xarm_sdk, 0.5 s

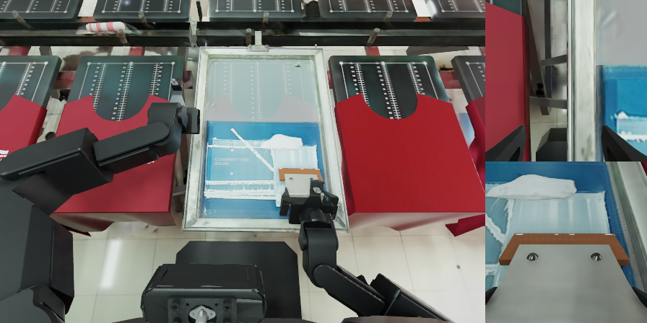R 289 -199 60, 80 -3 -60, -3 -100 2, 96. L 488 140 92, 41 -1 -91, -2 -100 0, 58. Camera 127 -28 711, 36 0 -93, 0 -100 0
right.set_servo_cartesian([289.2, -199.1, 59.5, 178.2, -53.3, -0.2])
right.set_gripper_position(815)
left.set_servo_cartesian([487.6, 139.9, 91.8, 179.8, -24.1, -0.9])
left.set_gripper_position(497)

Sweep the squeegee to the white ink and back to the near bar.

right.set_servo_cartesian([235.4, -193.5, 53.5, 179.9, -57.5, -0.6])
right.set_gripper_position(462)
left.set_servo_cartesian([487.6, 139.9, 91.8, 179.8, -24.2, -0.8])
left.set_gripper_position(507)
